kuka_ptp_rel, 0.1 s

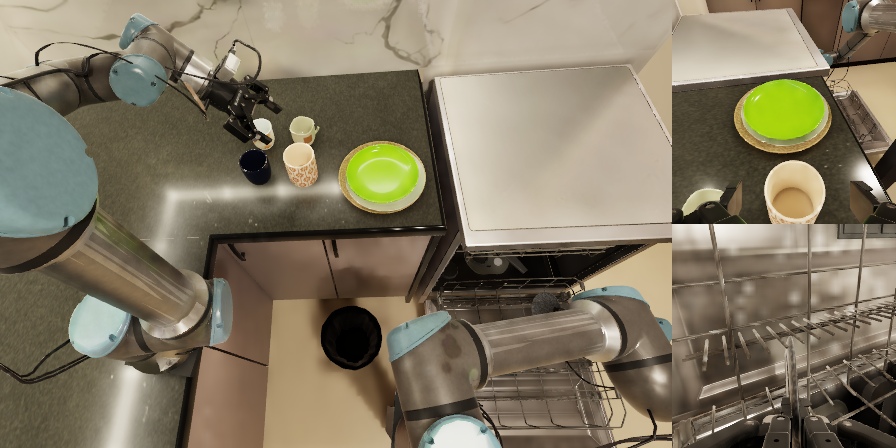R joints 20 16 40 -126 -64 -76, 534 -731 328, 23 49 -84, -24 86 44, 8. L joints -73 -93 -117 -76 48 -67, 502 205 1045, 11 -69 -72, -99 -16 0, 87. Camera 33 -155 1662, 40 21 -89, 33 -94 -7

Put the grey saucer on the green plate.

R: PTP_REL {A1 -0.08, A2 -0.71, A3 0.76, A4 0.18, A5 -0.07, A6 -0.08}
R: GRIP(0.0)
L: GRIP(87.6)
